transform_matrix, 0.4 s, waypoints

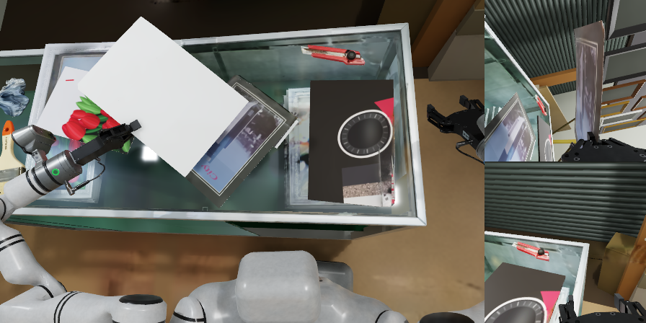R 428 -321 112, 78 22 -59, 28 -96 0, 62. L 361 308 203, 55 -83 -9, -12 -19 98, 2. Camera 125 -18 849, 24 16 -96, 4 -99 -15
right matrix: 0.568 0.276 0.775 0.428 0.163 -0.961 0.222 -0.321 0.806 0.001 -0.591 0.112; gripper: 0.062
left matrix: 0.827 -0.115 0.550 0.361 0.526 -0.187 -0.830 0.308 0.198 0.976 -0.094 0.203; gripper: 0.002

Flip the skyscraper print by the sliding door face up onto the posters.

left matrix: 0.851 -0.121 0.511 0.373 0.486 -0.188 -0.854 0.302 0.199 0.975 -0.101 0.207; gripper: 0.000
